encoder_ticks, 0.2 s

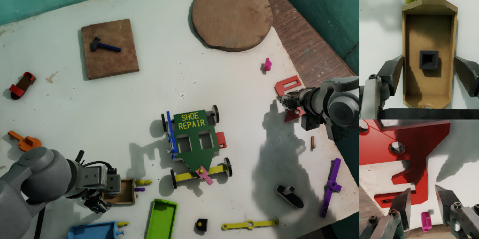R joints 32 48 -94 91 -66 24 -21, 596 -145 19, 45 21 -87, -42 91 0, 34. L joints 136 1 -77 -117 -18 21 51, 286 329 17, 4 -26 -97, -99 -11 -1, 64. Camera 183 140 922, 33 2 -94, 6 -100 0
2417,2596,975,3083,1303,2319,1804,34,3596,2058,1176,716,1849,2290,2629,64

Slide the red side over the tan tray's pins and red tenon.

2407,2605,974,3068,1299,2314,1809,32,3596,2058,1176,716,1849,2290,2629,23
